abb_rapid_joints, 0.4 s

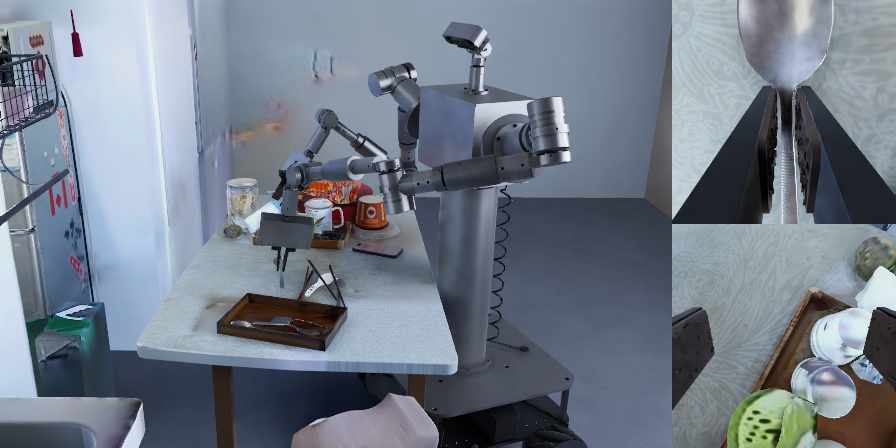R joints 84 -102 -60 -133 24 94 -6, 372 -440 154, 56 0 -83, 1 -100 0, 78. L joints -1 119 -12 -33 -87 59 33, 444 -198 37, 8 -24 -97, -95 26 -14, 8. Camera 936 1614 847, -32 -88 -34, -94 34 0
T_ROB_R: MoveAbsJ [83.8,-102.5,-60.1,-133.5,24.0,93.8,-6.3], vmax, fine, tool0;
T_ROB_R: g_MoveTo 77.9;
T_ROB_L: MoveAbsJ [-0.7,119.0,-12.1,-32.8,-87.0,58.8,33.2], vmax, fine, tool0;
T_ROB_L: g_MoveTo 8.3;

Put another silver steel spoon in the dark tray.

T_ROB_L: MoveAbsJ [-2.1,116.7,-12.9,-36.4,-86.8,60.2,31.2], vmax, fine, tool0;
T_ROB_L: g_MoveTo 1.6;
